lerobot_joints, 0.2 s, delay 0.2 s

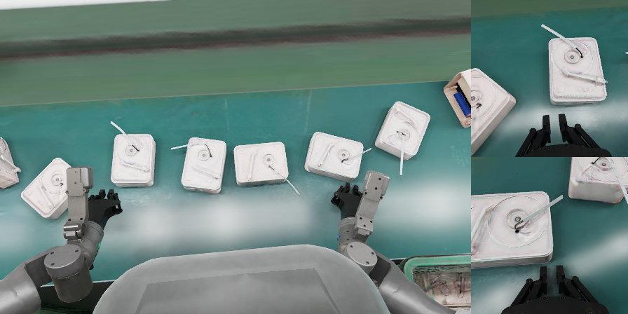R joints -17 43 -45 -105 55 -9 -58, 321 -278 13, 73 -27 -62, -35 -94 0, 13. L joints -4 77 63 -123 -76 -6 44, 326 294 72, 70 0 -71, 1 -100 1, 13. Camera 116 15 921, 31 -2 -95, -6 -100 0
{"right_j1.pos": -16.9, "right_j2.pos": 42.7, "right_j3.pos": -44.6, "right_j4.pos": -105.4, "right_j5.pos": 54.9, "right_j6.pos": -9.1, "right_j7.pos": -58.4, "right_grip.pos": 18, "left_j1.pos": -3.9, "left_j2.pos": 76.7, "left_j3.pos": 62.5, "left_j4.pos": -123.1, "left_j5.pos": -76.3, "left_j6.pos": -6.3, "left_j7.pos": 44.4, "left_grip.pos": 18}

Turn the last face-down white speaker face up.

{"right_j1.pos": -20.1, "right_j2.pos": 49.6, "right_j3.pos": -37.8, "right_j4.pos": -122.2, "right_j5.pos": 65.4, "right_j6.pos": 1.5, "right_j7.pos": -66.0, "right_grip.pos": 19, "left_j1.pos": -3.9, "left_j2.pos": 76.7, "left_j3.pos": 62.5, "left_j4.pos": -123.1, "left_j5.pos": -76.3, "left_j6.pos": -6.3, "left_j7.pos": 44.4, "left_grip.pos": 19}
